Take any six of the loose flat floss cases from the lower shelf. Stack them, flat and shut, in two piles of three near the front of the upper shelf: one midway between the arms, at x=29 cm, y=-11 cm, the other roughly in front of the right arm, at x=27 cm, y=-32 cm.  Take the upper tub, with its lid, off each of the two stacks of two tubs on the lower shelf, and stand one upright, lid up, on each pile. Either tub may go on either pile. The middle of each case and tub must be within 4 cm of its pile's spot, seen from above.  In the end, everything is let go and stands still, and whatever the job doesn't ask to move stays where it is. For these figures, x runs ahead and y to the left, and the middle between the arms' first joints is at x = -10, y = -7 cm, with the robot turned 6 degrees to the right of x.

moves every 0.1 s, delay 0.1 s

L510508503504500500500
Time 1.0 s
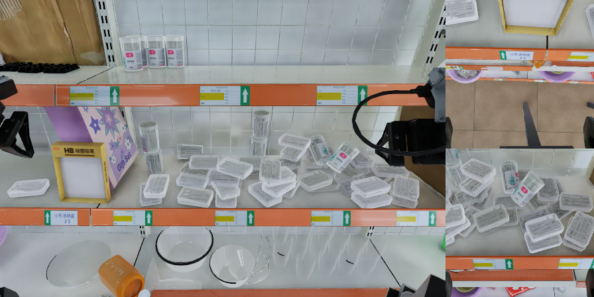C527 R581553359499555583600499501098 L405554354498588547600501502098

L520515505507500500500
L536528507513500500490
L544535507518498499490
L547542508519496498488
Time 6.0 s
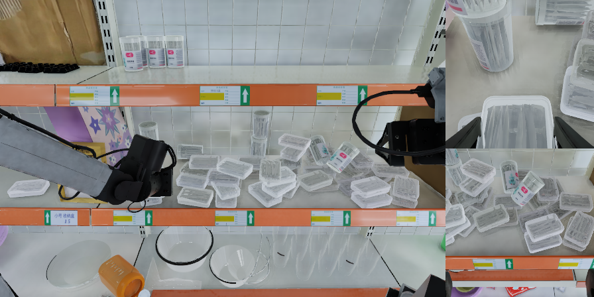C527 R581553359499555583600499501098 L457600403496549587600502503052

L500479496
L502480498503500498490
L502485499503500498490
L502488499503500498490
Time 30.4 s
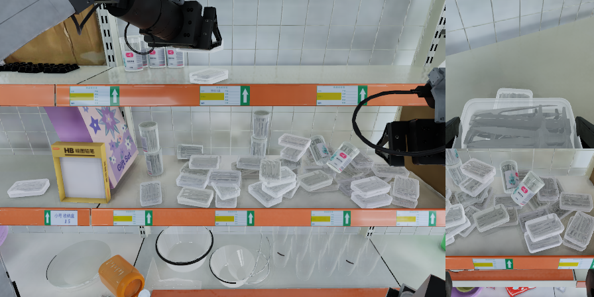C527 R581553359499555583600499501098 L489513396544536583589499454083

L517528527498510503490
L512525515499508502490
L508529508498505503490
L504533506497504504490
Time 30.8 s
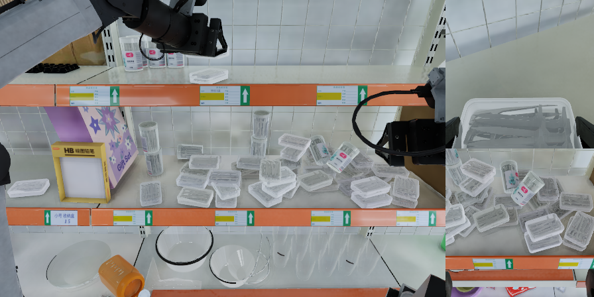C527 R581553359499555583600499501098 L493518405549536580585499448083

L500525504498503503490
L498517502499502502490
L497512501499502502516
L498511502499502502516
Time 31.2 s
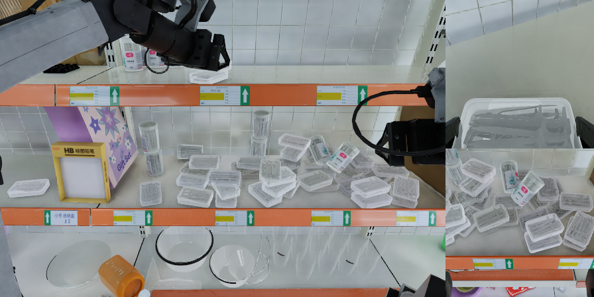C527 R581553359499555583600499501098 L494523405549538578585500447085

L498507503499502502510
L499505504498502502500
L499500504499502502500
L499492504501502500500
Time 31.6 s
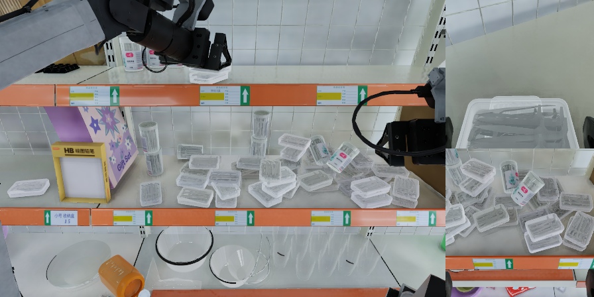C527 R581553359499555583600499501098 L493522404549538578585500447097

L500489505503502500500
L500491505502502500500
L501497506
L502505508
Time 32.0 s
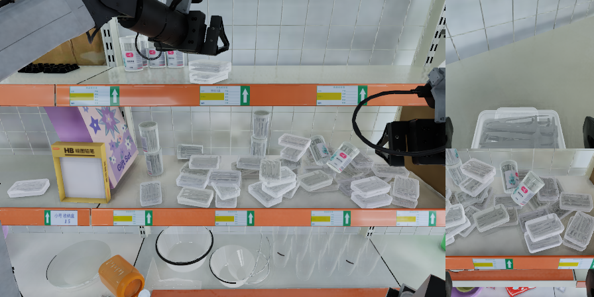C527 R581553359499555583600499501098 L492514402551532580585499447097

L504514510498502503500
L504516510498502504500
L504516510498502504500
L504516510497502504500
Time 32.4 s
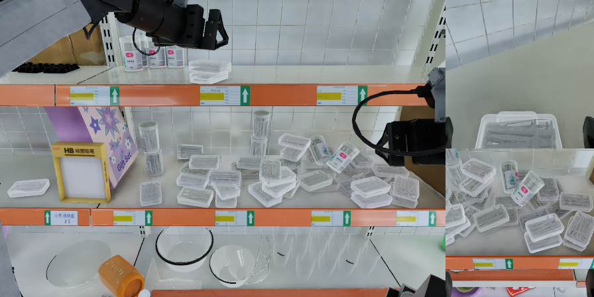C527 R581553359499555583600499501098 L492512402551531580584499446097

L504515509497501503500
L503510506
L501503502
hold
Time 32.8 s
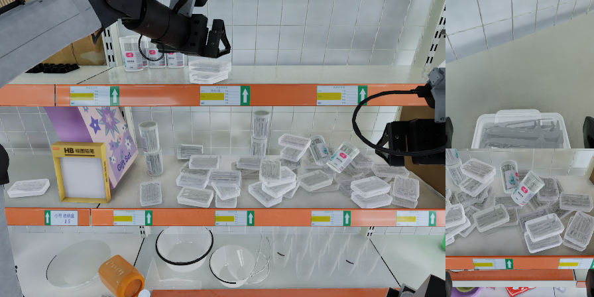C527 R581553359499555583600499501098 L493517405551535579584500446097

hold
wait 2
R507509503501504500493 L491496487
R514519507501508500493 L483493475
R526537511501516501483 L465494456500497500500
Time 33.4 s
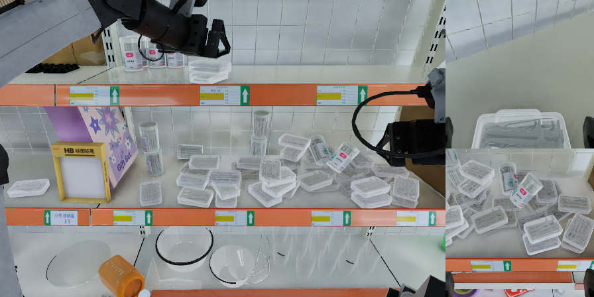C527 R582554360501554584600498500094 L492517404551535578584500445097

R535550514501522502486 L451492442500494500500
R540557517500527504484 L439495439499490500500
R544559519500530505490 L435500444499485500500
R546555525498533505495 L435510450498483500500
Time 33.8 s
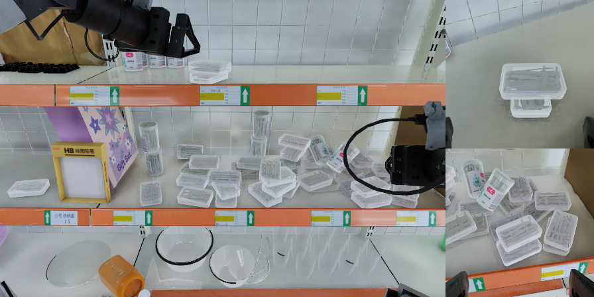C527 R592568367516548586599496483072 L475514386547536581586501449097

R548554529495535506500 L436517454497481500500
R548551534494532506500 L435519456498481500500
R548548534495529504500 L434518456500481500500
R539535527496521502500 L433518456501481499500
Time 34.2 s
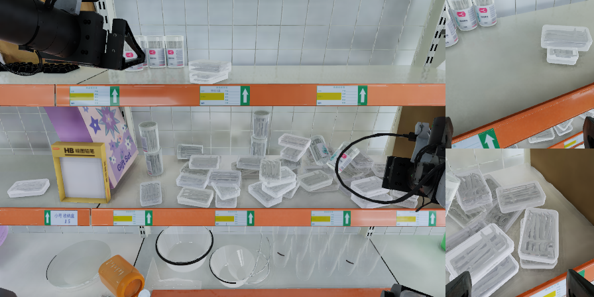C527 R605583381536550579591500459070 L453516369533537587593501464097

R529527520497514502500 L434518457502481499500
R517511510499508501500 L444515465502483499500
R510501505500505500500 L456515475501486500500
R507494502502504499500 L475513489500491500500
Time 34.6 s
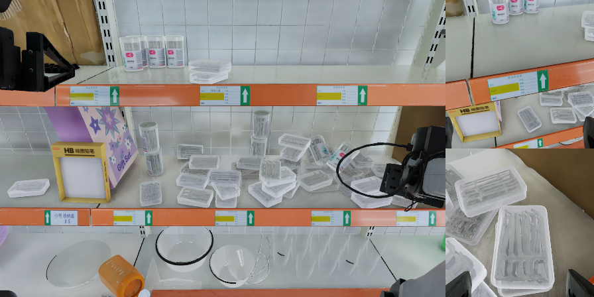C527 R613593387543555571586500448070 L432518353520532593598500479097

R507492502502504499500 L488511497499494500500
R506493502502504499500 L496510502498496501500
R506493502502503499500 L498510503498497501500
R505492502502503499500 L499510503498497501500
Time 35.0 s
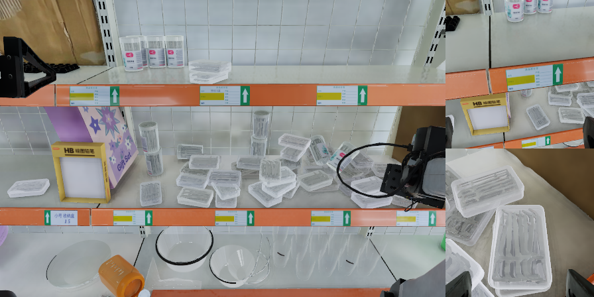C527 R613594387544555570585500447070 L428519350515531594599500484097

R504493503 L499510503498498501500
R503495502 L499506501
L499503500
hold
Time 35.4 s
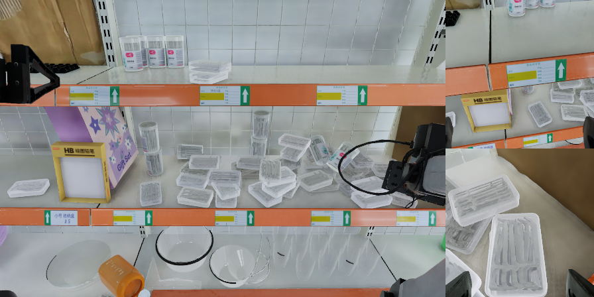C527 R615592388547554570583500445070 L428521351514533593599501485097

hold
hold
hold
hold
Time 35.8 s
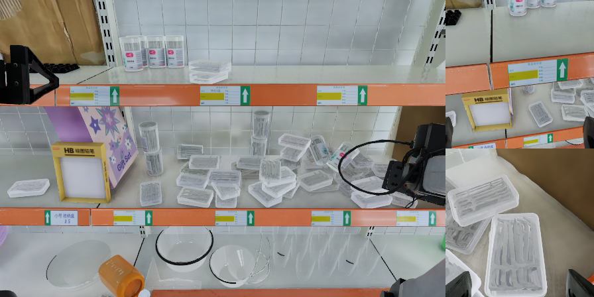C527 R615592388547554570583500445070 L428522351513533593599501486097

hold
R504501510
R509503519
R513506525
R514507524
R509505515
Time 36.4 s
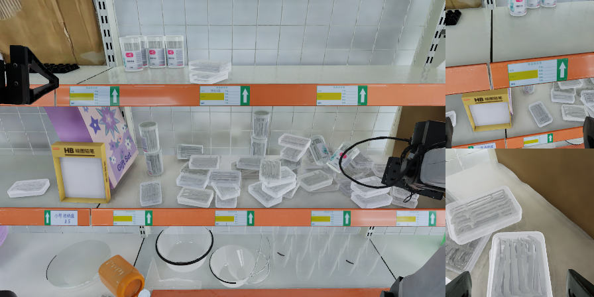C527 R618593394547553570583500445070 L428522351513533593599501486097

R503502506
hold
hold
hold
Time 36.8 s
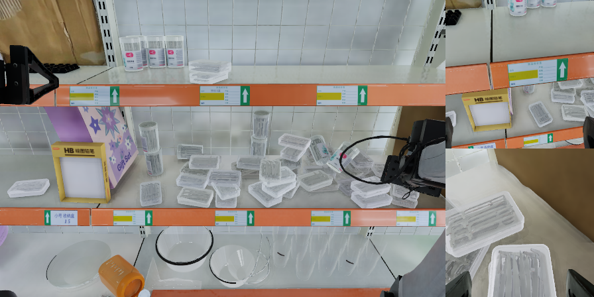C527 R619594397547554570583500445070 L428522351513533593599501486097

R500505500
R500510500
R500516498
R498523495497499501500
R497523493496499502500
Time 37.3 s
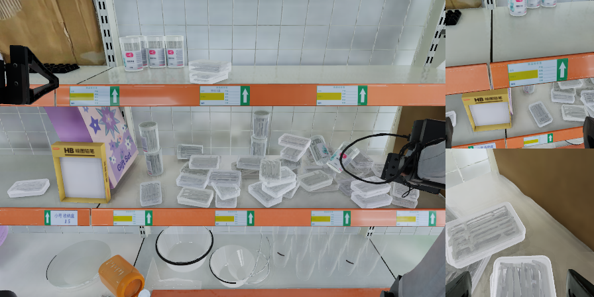C527 R620592399548550572583500445070 L428522351513533593599501486097

R497522491495499502500
R497518492496499502500
R497517492496500502500
R497518492496499502500
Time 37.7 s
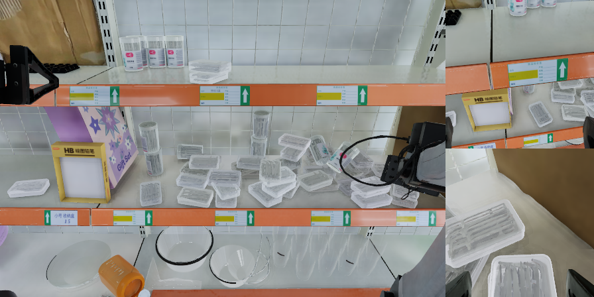C527 R621593399548550572583500445070 L428522351513533593599501486097

R497518492496499502500
R497514494496499501500
R498507497
R498503499
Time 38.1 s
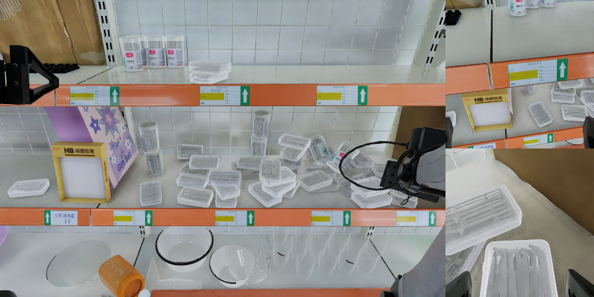C527 R620597397547553570583500444070 L428522351513533593599501486097

R498503499
R499502499
R499502499
R499502499
R499502499
R499502499
R499502499
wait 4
R499501499500500500475
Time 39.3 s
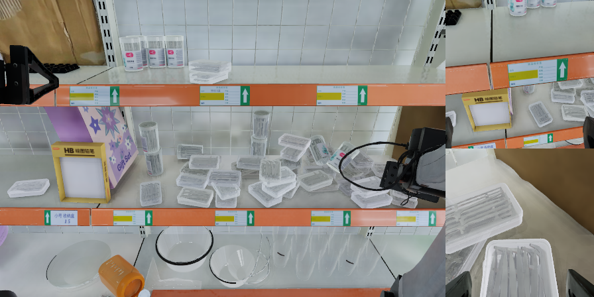C527 R620597397547553571583499445070 L428522351513533593599501486097

R499501499500500500475
R501501499500501500488
R501501499500501500492
R501501499500501500492
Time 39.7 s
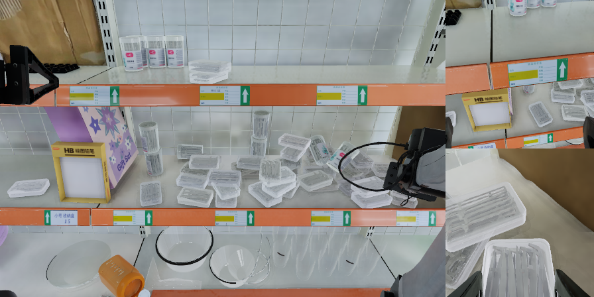C527 R619598397546553571584500446052 L428522351513533593599501486097

R501501499500501500492
R500495498
R500490497
R500483497
R501477499
R502477503
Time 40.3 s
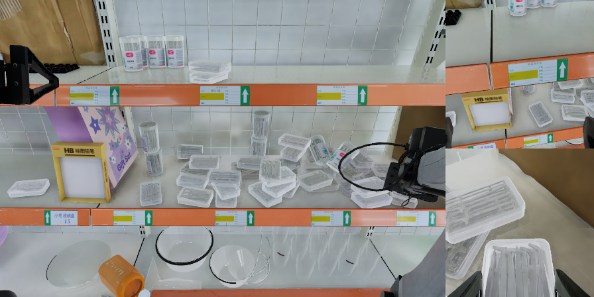C527 R618597395545556570584499446052 L428522351513533593599501486097

R504478506504501498490
R505479508505501498490
R505479508505501498490
R505478508505501498490
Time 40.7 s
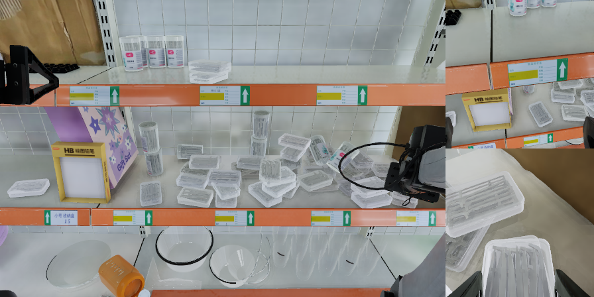C527 R618597394544557569584499446052 L428522351513533593599501486097

R505479508505501498490
R505479507505501498490
R504482506505501498490
R503487504504501498490
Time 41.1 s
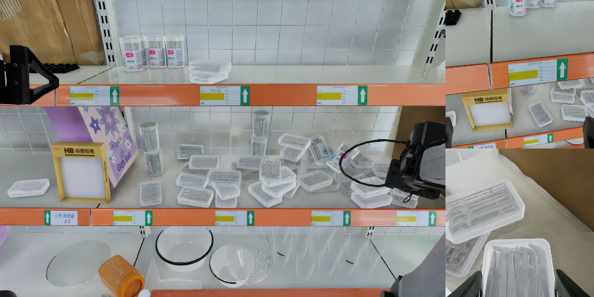C527 R618595395545556570584499446052 L428522351513533593599501486097

R502492502
R501493502
R500495501
R500496501
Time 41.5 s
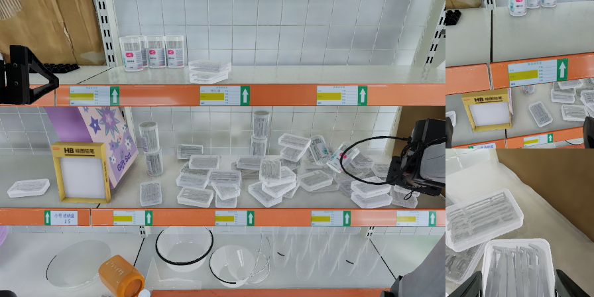C527 R619593396546554570584499446052 L428522351513533593599501486097

hold
hold
hold
R493495489
R486490478501499500490
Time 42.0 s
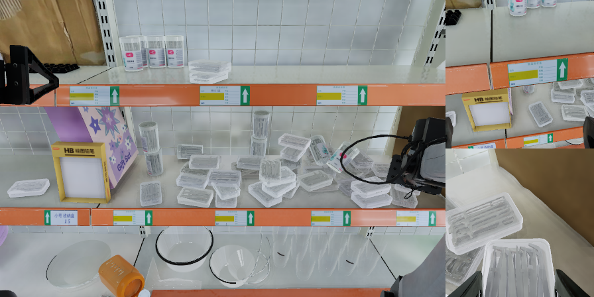C527 R619592396546553571584499446052 L428522351513533593599501486097

R475485458502497500490
R466491442501494500490
R459492438499491500490
R457486443500489500490
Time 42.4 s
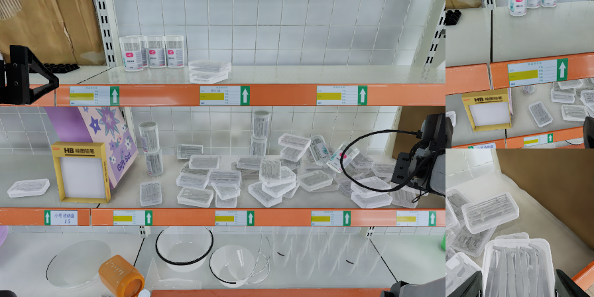C527 R611582381547549574584500446052 L428522351513533593599501486097

R456476452499488500490
R456469460498487500490
R458451471499486500490
R458440478500484500490
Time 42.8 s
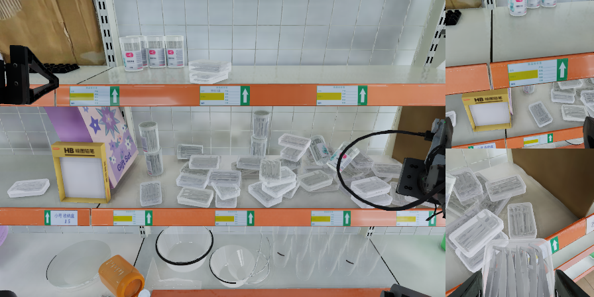C527 R598571362541550577588500453052 L428522351513533593599501486097

R460436485499482500490
R461437489497482500490
R463438498496480500490
R466440505496481500490
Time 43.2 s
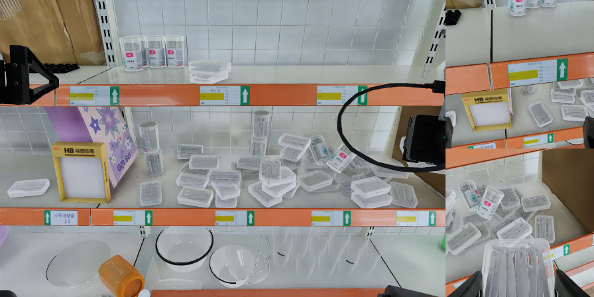C527 R584546354525548584596500471052 L428522351513533593599501486097

R470441514498483500490
R469443522499483500490
R468454536499485500490
R465464548498487500490
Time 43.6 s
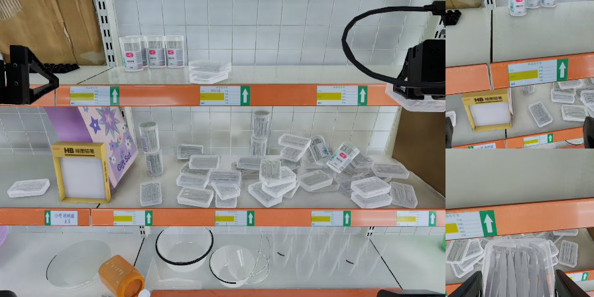C527 R572521357505545589600500494052 L428522351513533593599501486097

R463484561494490500490
R462498569492493499490
R462512574492495499490
R462517574493496499490
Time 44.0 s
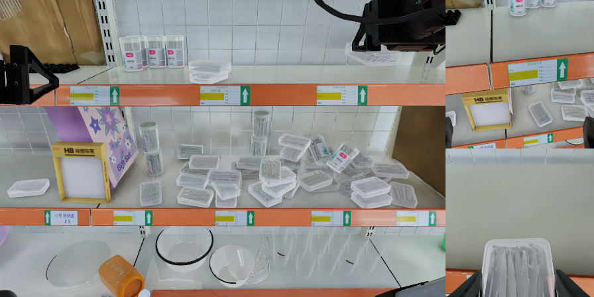C527 R560511376493546589600500507052 L428522351513533593599501486097

R463524571492497498490
R464525568493498499490
R471528556495499499490
R478531546495499499490
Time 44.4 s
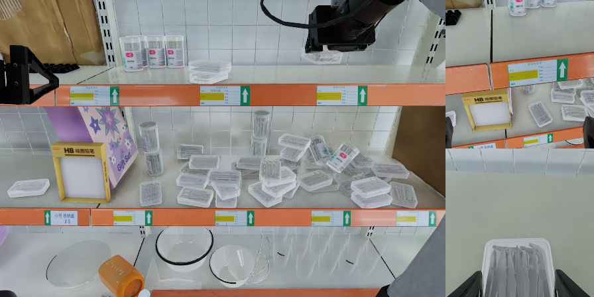C527 R548517401491550586599500511052 L428522351513533593599501486097

R488531526495499499490
R492532513495499498490
R495535506494499498490
R497531501495499498490
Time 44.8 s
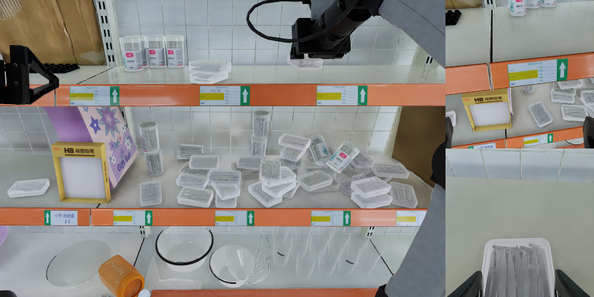C527 R544522410490551586599500511052 L428522351513533593599501486097

R498523498496499499490
R498519497497499499490
R498518498497499499534
R497518499496499499534
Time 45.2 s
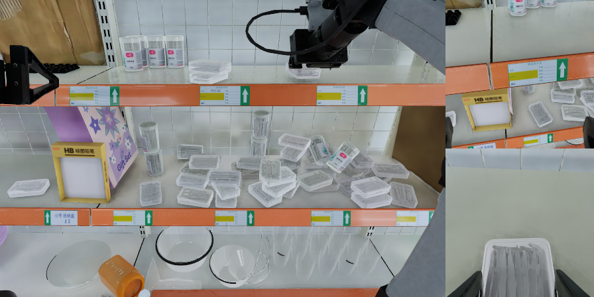C527 R544526410490551586599500511059 L428522351513533593599501486097

R497513499495499499519
R497508500495499499500
R497501499497499499500
R496496501499499499500
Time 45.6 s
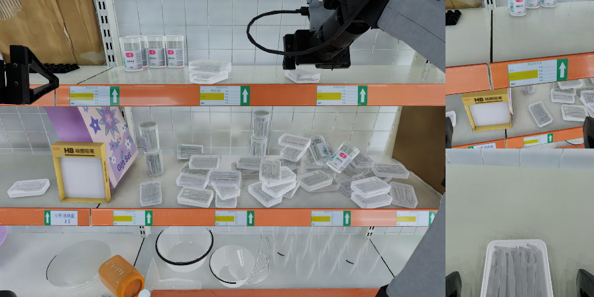C527 R545525408490551586599500511085 L428522351513533593599501486097

R496495501499499499500
R496494501500499499500
R495501503
R495509504496499498500
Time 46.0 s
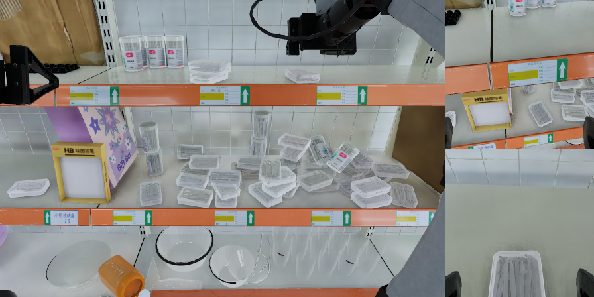C527 R545517407490546588599501511085 L428522351513533593599501486097

R494514505495499497500
R494515505495499497500
R494517506495499497500
R494517506495499498500
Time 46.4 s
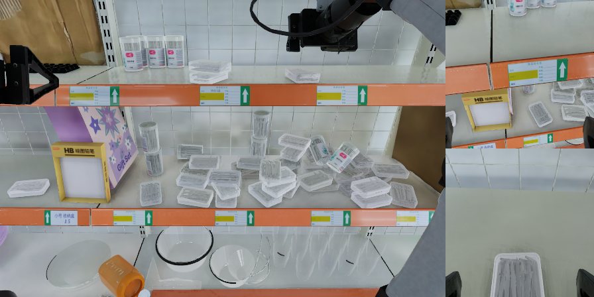C527 R545516407490545589599501511085 L428522351513533593599501486097

R496515505495499498500
R497511503497499498500
R498506501
R499503500
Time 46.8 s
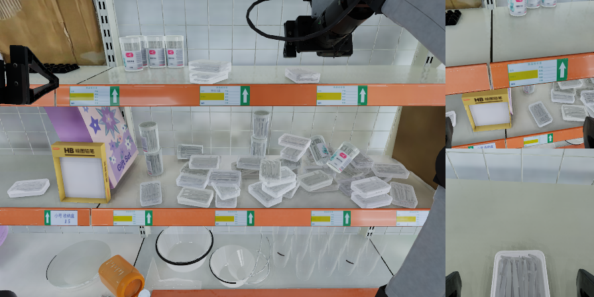C527 R544520408490549587599500511085 L428522351513533593599501486097

R500503500
hold
hold
hold
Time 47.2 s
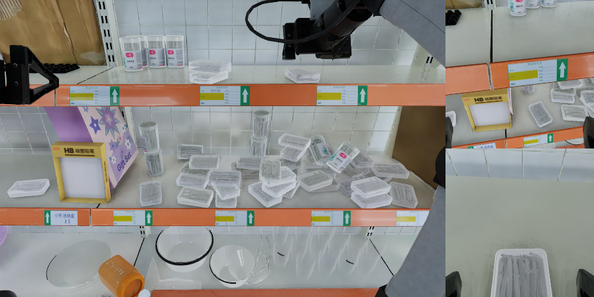C527 R544521408490550586599499512085 L428522351513533593599501486097

R500498499
hold
R500498499
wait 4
R502492486
R504486473
R512482455
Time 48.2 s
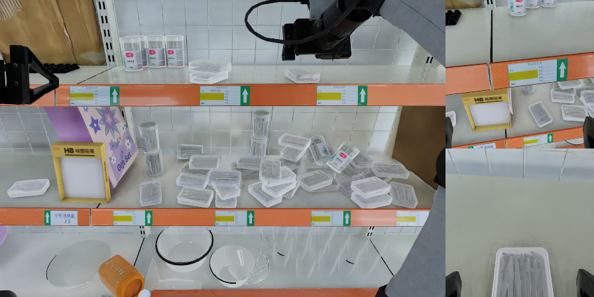C527 R543521407490551586599499513085 L428522351513533593599501486097

R520476444504500502500
R535483437505500503505
R544496436504500502505
R547515441501501501506
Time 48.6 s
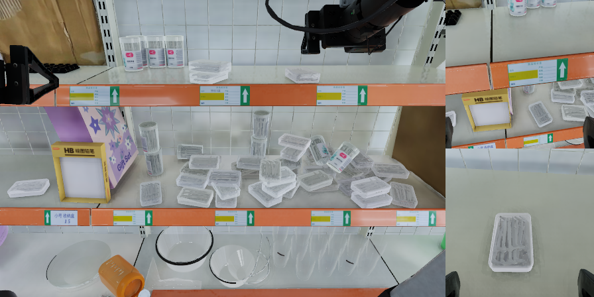C527 R552515387490546588599499512088 L428522351513533593599501486097

R543527446499500500500
R538544457497500500505
R532554464497500500500
R525563477498498501505
